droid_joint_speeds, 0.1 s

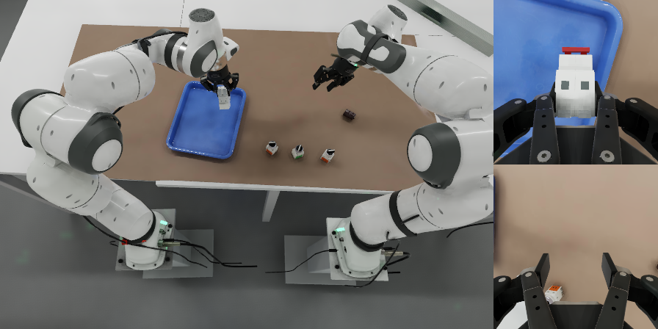R joints 10 -5 -1 -128 27 121 -17, 492 -243 143, -3 39 -92, 19 -90 -39, 64. L joints -35 -2 1 -123 -5 125 -30, 467 123 126, 0 -10 -100, 5 -99 10, 38. Camera -202 12 1022, 39 1 -92, 4 -100 0

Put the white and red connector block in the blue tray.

[-0.04, -0.04, -0.03, -0.13, -0.38, 0.08, -0.49, 0.27, 0.02, 0.13, 0.01, -0.14, -0.02, 0.22, 0.06, 1.00]
